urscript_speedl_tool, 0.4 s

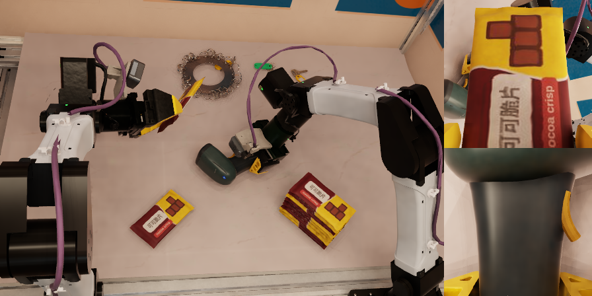R 188 866 611, -43 89 -15, -53 -12 84, 38. L -6 672 566, 89 26 37, 38 -87 -31, 66. Camera 887, 12 80 59, 99 -14 0

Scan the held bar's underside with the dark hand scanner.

speedl(in_tool([0.000, 0.000, 0.000, -0.01, 0.00, -0.01]), a=5) # right
rq_move(255) # right
speedl(in_tool([-0.030, -0.027, 0.042, 0.06, -0.23, 0.51]), a=5) # left
rq_move(190) # left
